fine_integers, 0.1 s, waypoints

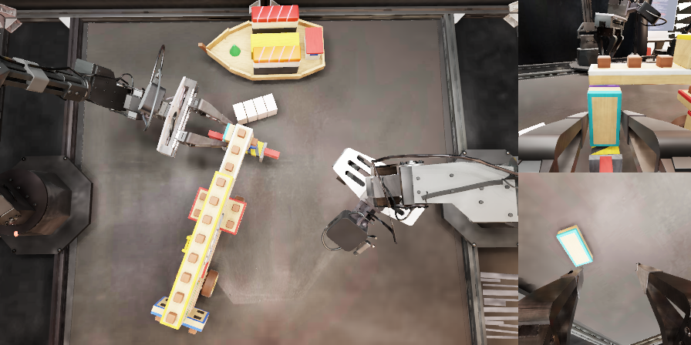R 23 -179 102, 9 -5 -99, 61 79 2, 53. L 126 78 94, -34 -94 -1, -94 34 -1, 30. Camera -29 15 697, 13 0 -99, -1 -100 0
2262,-17910,10226,9875,28728,-286,5263,12585,7796,9423,9466,-13674,9552,3048

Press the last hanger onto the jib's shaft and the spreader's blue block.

675,-21576,9342,6241,28567,-632,5308,12521,7803,9412,9459,-13664,9586,0
